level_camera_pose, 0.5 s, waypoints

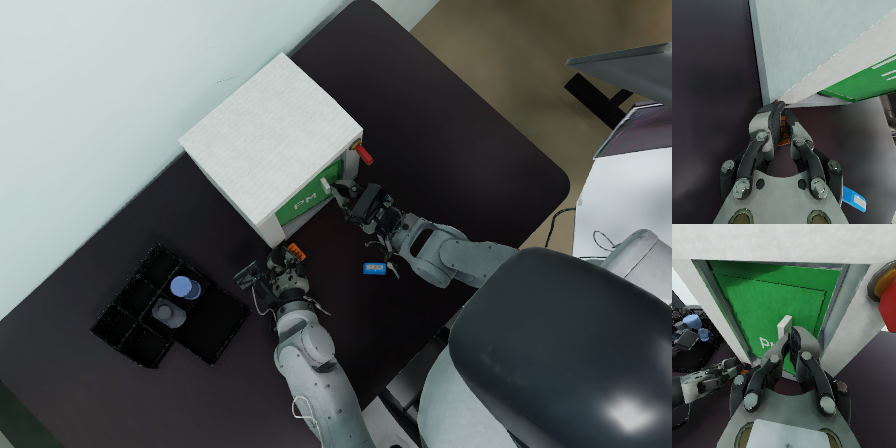R -6 1119 292, -83 5 55, 56 0 83, 0. L -115 1288 189, -22 46 86, 73 -51 46, 0. Camera 1334, 0 98 19, 100 0 0
R499780323417505555556500583000 L471822297478546586573449546000

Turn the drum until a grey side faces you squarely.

R489780313417505555555501583000
